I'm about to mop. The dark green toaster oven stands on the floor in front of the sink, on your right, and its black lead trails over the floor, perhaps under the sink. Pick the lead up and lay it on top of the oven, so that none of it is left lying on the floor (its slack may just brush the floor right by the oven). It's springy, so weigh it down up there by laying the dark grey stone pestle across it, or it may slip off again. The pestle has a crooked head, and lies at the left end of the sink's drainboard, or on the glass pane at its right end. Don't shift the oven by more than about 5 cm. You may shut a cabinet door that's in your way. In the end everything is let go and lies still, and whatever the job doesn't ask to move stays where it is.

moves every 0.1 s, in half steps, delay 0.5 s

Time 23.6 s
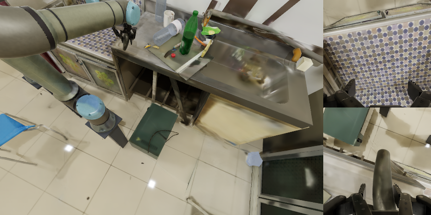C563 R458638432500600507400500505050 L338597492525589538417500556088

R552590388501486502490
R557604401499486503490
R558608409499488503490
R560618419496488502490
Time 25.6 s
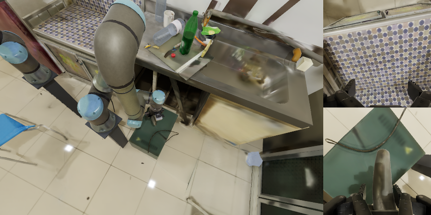C563 R505731343493600502406495466050 L338597492525589538417500556088

R509614479500494496490
R506590493
R503574497
R504550500
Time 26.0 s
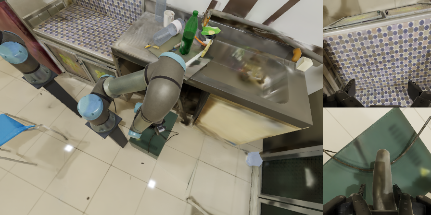C563 R511756331498600500409498458050 L338597492525589538417500556088

R503536501
R503520501
R502514499
R502506499
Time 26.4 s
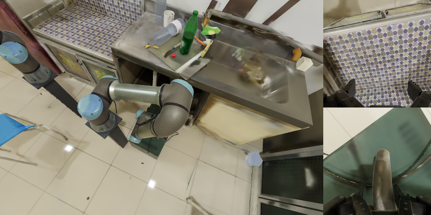C563 R512775328500600500411500455050 L338597492525589538417500556088

hold
hold
hold
R502500499500500500518
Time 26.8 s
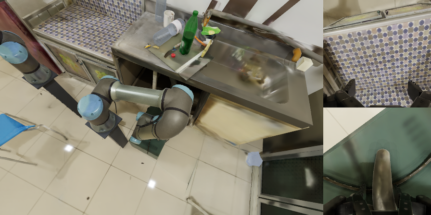C563 R512782328500600500411500455050 L338597492525589538417500556088

R502500499500500500518
R502500499500500500518
R504500498499500498513
hold
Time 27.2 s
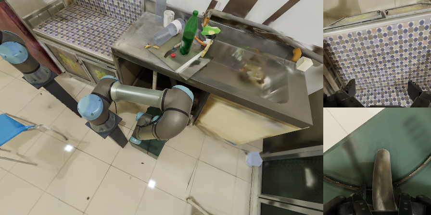C563 R512782328500600500411500455050 L338597492525589538417500556088

hold
hold
hold
hold
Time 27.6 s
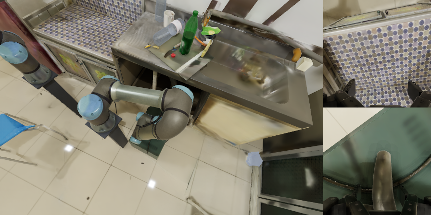C563 R512782328499600500411500455067 L338597492525589538417500556088

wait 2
R500492500
R500484500
R500460500500500500508
R501442502500500500508
R501410502500500500512
R500392500
R502382499
